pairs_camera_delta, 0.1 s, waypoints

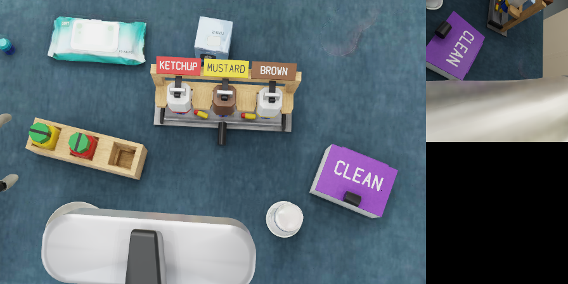R 396 42 907, -53 -36 77, -4 -89 -44, 100, tips -24 70 141, -28 163 143, -32 81 87, -42 81 67, -56 83 55. L -362 16 925, 44 -30 85, 5 -93 -36, 103, tips -1 69 141, 8 164 142, 18 80 84, 35 78 77, 50 82 63. Camera 1124, 0 -18 -98

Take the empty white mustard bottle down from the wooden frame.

R: position x=-64 y=-19 z=+5 rotation rx=+7.9 ry=+15.4 rz=-12.0 grip=-14 thumb thumb_x=+1 thumb_y=+5 thumb_z=-2 index index_x=-2 index_y=-6 index_z=+2
